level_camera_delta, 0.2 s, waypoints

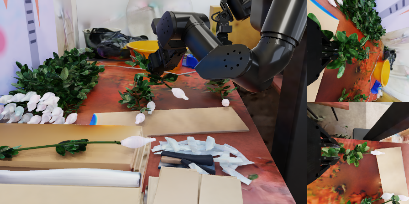R 303 336 1384, -2 97 -26, -100 0 7, 30. L 4 302 1116, -28 67 68, 93 1 37, 7. Camera 452, 0 34 94, 100 0 0

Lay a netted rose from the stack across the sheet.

R500500500500500500501 L522524551496519498497
